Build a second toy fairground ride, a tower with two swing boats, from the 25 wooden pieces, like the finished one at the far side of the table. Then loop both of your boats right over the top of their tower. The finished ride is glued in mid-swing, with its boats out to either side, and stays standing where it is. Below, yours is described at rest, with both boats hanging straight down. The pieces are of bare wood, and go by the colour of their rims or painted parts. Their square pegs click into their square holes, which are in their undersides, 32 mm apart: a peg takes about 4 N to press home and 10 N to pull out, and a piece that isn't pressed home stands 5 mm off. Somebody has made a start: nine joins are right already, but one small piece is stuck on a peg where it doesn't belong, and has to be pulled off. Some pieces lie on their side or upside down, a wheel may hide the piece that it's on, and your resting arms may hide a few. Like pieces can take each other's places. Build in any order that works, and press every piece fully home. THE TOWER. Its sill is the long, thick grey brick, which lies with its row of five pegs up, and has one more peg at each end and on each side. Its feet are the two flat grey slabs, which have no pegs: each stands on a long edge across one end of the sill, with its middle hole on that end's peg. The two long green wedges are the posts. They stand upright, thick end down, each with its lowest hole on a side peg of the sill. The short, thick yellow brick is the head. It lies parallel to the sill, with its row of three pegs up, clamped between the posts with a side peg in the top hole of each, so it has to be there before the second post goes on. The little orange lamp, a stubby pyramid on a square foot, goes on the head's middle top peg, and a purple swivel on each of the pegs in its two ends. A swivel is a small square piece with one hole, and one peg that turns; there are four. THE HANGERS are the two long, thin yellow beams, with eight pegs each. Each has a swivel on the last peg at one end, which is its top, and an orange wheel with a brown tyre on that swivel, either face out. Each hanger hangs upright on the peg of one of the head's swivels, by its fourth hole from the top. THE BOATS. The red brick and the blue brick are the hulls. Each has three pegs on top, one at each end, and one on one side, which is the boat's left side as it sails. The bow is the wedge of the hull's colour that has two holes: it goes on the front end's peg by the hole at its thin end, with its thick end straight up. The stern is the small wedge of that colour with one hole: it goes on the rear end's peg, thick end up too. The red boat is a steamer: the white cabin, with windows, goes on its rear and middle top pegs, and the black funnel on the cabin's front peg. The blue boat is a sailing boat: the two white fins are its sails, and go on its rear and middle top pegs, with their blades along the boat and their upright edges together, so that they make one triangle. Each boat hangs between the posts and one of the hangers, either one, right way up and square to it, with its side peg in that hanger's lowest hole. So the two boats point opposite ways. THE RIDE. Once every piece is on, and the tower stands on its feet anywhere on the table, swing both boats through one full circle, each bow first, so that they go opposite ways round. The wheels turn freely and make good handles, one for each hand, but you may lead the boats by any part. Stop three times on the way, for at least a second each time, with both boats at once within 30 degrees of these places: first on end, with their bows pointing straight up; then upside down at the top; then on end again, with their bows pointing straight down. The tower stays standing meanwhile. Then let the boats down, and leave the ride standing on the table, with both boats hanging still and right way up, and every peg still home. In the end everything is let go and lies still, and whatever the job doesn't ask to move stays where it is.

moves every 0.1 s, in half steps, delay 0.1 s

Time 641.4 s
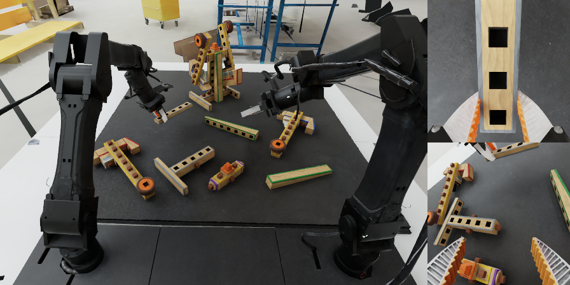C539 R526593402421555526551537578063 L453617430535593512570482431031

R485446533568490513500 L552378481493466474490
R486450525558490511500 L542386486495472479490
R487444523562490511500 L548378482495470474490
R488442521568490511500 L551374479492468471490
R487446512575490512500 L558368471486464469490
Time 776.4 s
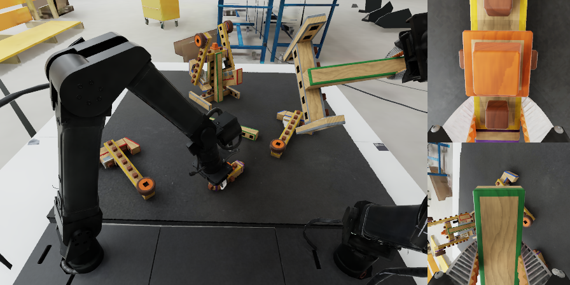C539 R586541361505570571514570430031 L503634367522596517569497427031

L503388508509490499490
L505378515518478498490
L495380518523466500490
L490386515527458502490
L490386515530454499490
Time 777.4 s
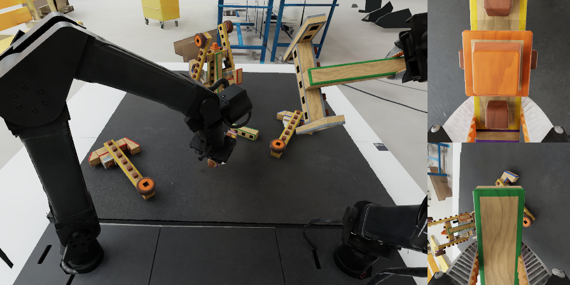C539 R586541361505570571514570430031 L502610369513591540589507455031

L481376521541452482490
L480374518542452480490
L481372516543452478490
L493376512543456478490
L505378508542458475490
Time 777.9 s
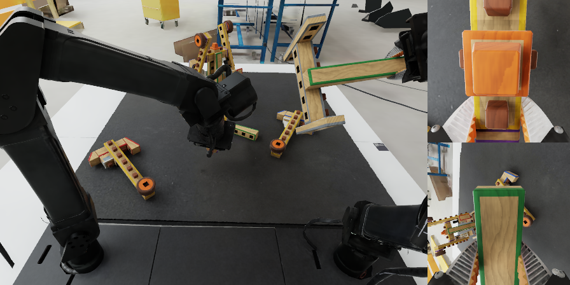C539 R586541361505570571514570430031 L500597371509582557598504479031

R494502517502484494490 L505398508533468481490
R485504533504468489490 L496418509527476487490
R476506545506456485490 L488436510520484493490
R470506551508450484490 L487446506517488496490
R470506551510452485490 L490446505514492497490
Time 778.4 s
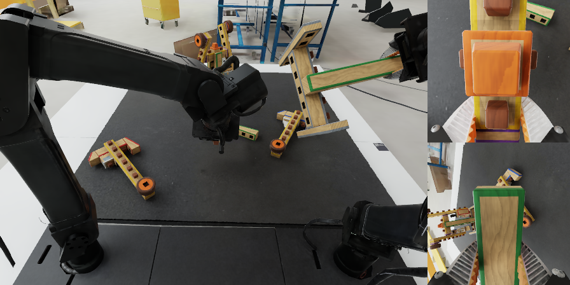C539 R585541364501569572525570433031 L502590371507575566600498492031

R472504545512456485490 L492446503514492497490
R473498537513460488490 L492446503514494497490
R474498533512464490490 L494446504515494495490
R473496530512466492490 L494446504514494497490
R472500528510466491490 L494446504514494497490
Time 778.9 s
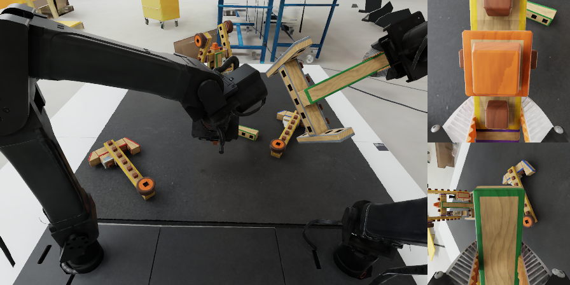C539 R582543371492567574544569442031 L502590371506575566600499493031

R474502529509466493490 L494446504514494497490
R475502527509468493490 L494446504515494495490
R473502526509468493490 L496446505517494496490
R471502525509468493490 L494452504514494497490
R472504523509468493490 L494456504512496496490
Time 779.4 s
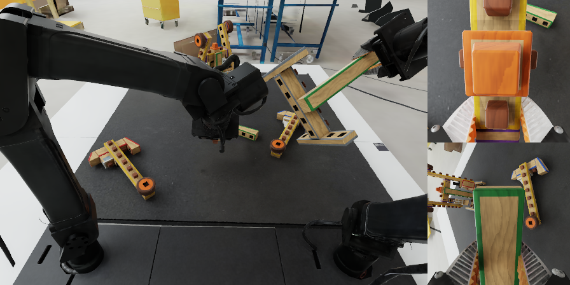C539 R579544375485565575556568453031 L502588372505574567600499493031

R472504523509468493490 L495456502512496496490
R472504523510468491490 L497458503512496496490
R469504525512466492490 L495458502512496496490
R469506525512466492490 L497458503510496495490
R470506523512464492490 L497458503510496495490
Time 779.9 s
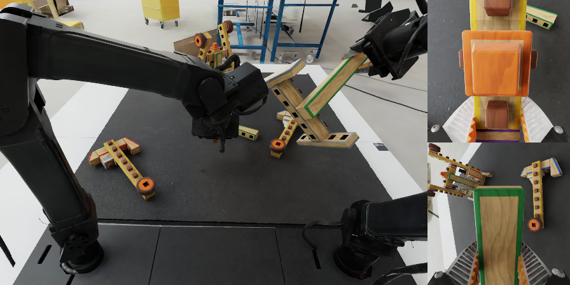C539 R575545379477563575567566465031 L502588372505574567600499494031

R468504522514464492490 L497458503510498495490
R468504522514464492490 L495460502510498495490
R466504521514464492490 L495460502510498495490
R467504519514466492490 L495460502510498495490
R473504515510472495490 L495462502510498497490
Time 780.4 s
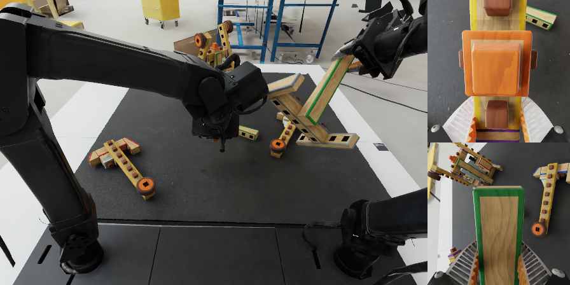C539 R571547383469560574575563481031 L502588372505574567600499494031

R474504511510474495490 L493462502510498497490
R474502511510476497490 L494462500510498497490
R475504510510476497490 L495462502510498497490
R474504511510476497490 L495460502510498497490
R474506511510474497490 L495460502510498495490
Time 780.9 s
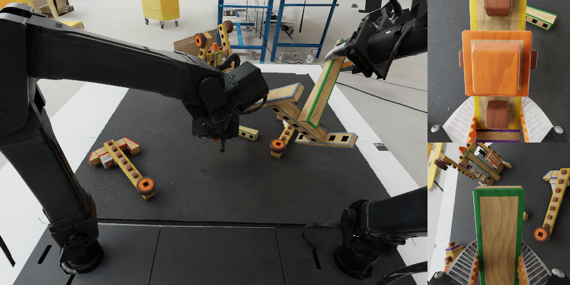C539 R568547385464557573580560493031 L502588372505574567600499494031

R475506510508476497490 L495460502510498495490
R480504507504480500490 L495460502510498495490
R484502502504486501490 L495462502510498497490
R487500501503488503490 L494462500510498497490
R487498499503490503490 L493462502510498497490
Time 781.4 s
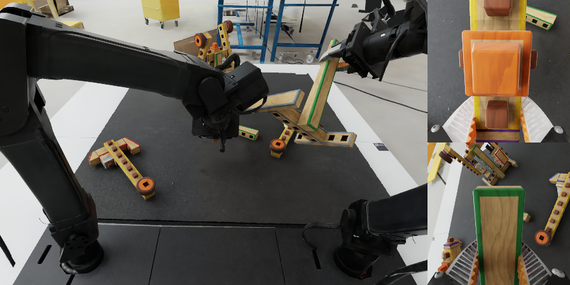C539 R567548386460556572582558500031 L502588372505574567600499494031

R487500499501490503490 L495462502510498497490
R489500500501490503490 L495460502510498495490
R487500499501490503490 L495460502510498495490
R488500498500492504490 L495460502510498495490
R488500498500492504490 L493462502510498497490
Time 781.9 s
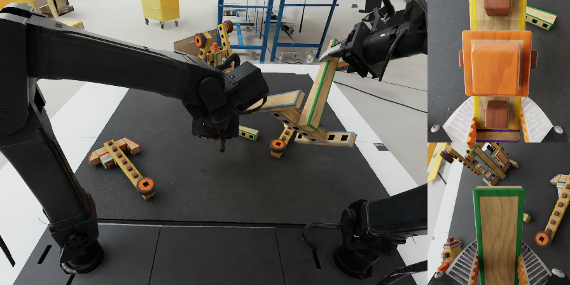C539 R566548386460556573582557501031 L502588372505574567600499494031

R487500499500492504490 L493462502510498497490
R490500498500492504490 L496464500510498497490
R488500498500492504490 L497468501510498497490
R488502498500492504490 L497470501509498499490
R490500498500492504490 L497470501508498497490
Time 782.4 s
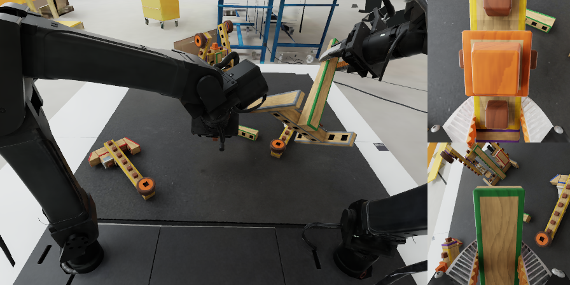C539 R566548386460556573582557501031 L501587372505573568600498494031

R488500498500492504490 L497470501508498497490
R488500498500492504490 L497470501508498497490
R488500498500492504490 L497472501508498497490
R490500498500492504490 L497472501508498497490
R490498498500492504490 L497470501508498497490
R488500498500492504490 L497472501508498497490
R490500498500492504490 L497472501507498498490
R490500498500492504490 L497472501508498497490
R490500498500492504490 L497470501508498497490
R490500498500492504490 L497472501508498497490
R490500498500492504490 L497472501508498497490
R492500499499494502490 L497472501508498497490
R488504504503490499490 L497472501507498498490
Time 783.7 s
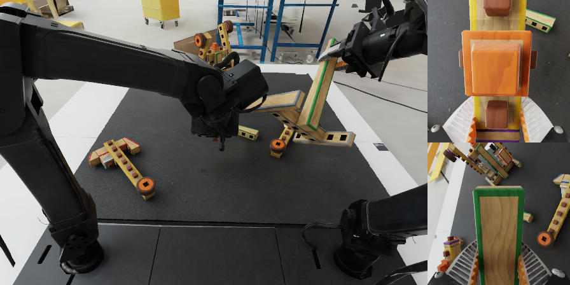C539 R565548386458555572581558503031 L501587372505573568600498494031

R484506507506486496490 L497472501507498498490
R479508509508480495490 L497472501507498498490
R479508511511478494490 L497472501508498497490
R479508511512478492490 L497472501508498497490
R477506510514476492490 L497472501508498497490
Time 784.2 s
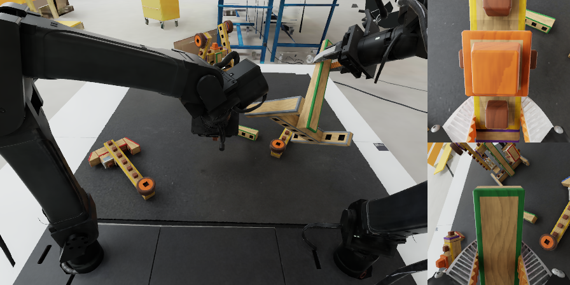C539 R563549387453553570582556512031 L502586372505573568600498494031

R475504510514476492490 L497472501507498498490
R475506510514476492490 L497474501507498498490
R476506508514478492490 L497476501507498498490
R476508508516478493490 L497480501505498498490
R476506508516478491490 L498480499505498498490
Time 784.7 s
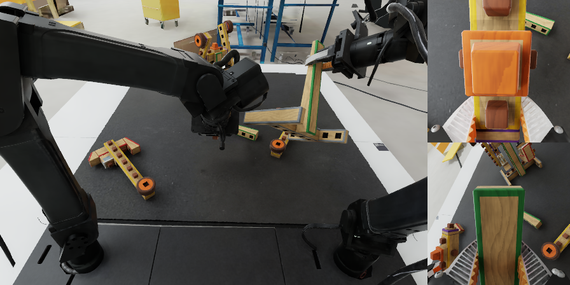C539 R559551389446551567582551527031 L502585372505572569600498494031

R476506508516476491490 L498480499505498498490
R476506508516476491490 L498480499
R478506507516478493490 L497480501505498498490
R476508506516478493490 L497480501505498498490
R476508506516478493490 L497482501
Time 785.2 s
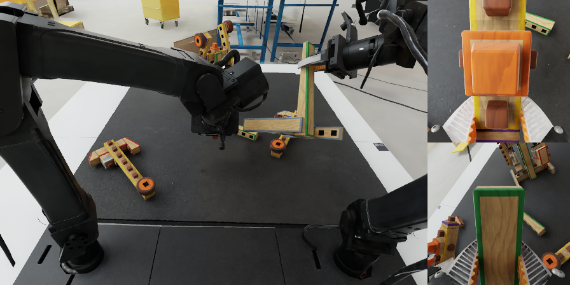C539 R555552390440547564579544542031 L501585372505572570600498495031

R474506505517476494490 L500486500
R474508505517478494490 L500488500
R475506503517478494490 L500488500
R475506503517478494490 L500490500
R475506503517478494490 L499488502
